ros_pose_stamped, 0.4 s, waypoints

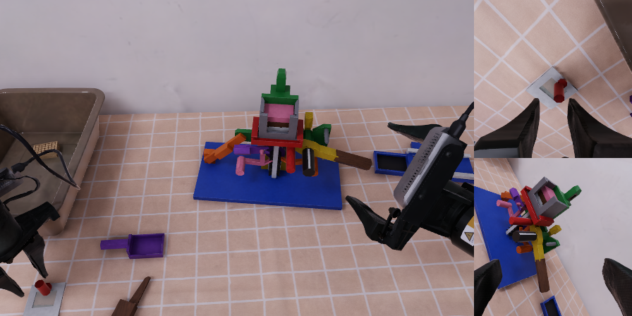R 352 -155 161, 84 47 -27, 49 -46 75, 100. L 261 312 54, -10 -11 -99, 76 -65 -1, 28. Camera 14 18 543, 68 2 -73, -1 -100 -3
right_pose: {position: {x: 0.3518, y: -0.1546, z: 0.1608}, orientation: {x: 0.612, y: 0.509, z: 0.595, w: 0.115}}
right_gripper: {position: 0.0998}
left_pose: {position: {x: 0.2615, y: 0.3118, z: 0.0545}, orientation: {x: 0.904, y: 0.420, z: -0.070, w: 0.027}}
left_gripper: {position: 0.0282}

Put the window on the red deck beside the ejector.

right_pose: {position: {x: 0.3519, y: -0.1545, z: 0.1606}, orientation: {x: 0.611, y: 0.509, z: 0.595, w: 0.115}}
right_gripper: {position: 0.1003}
left_pose: {position: {x: 0.2617, y: 0.3091, z: 0.0360}, orientation: {x: 0.906, y: 0.417, z: -0.059, w: 0.029}}
left_gripper: {position: 0.0272}
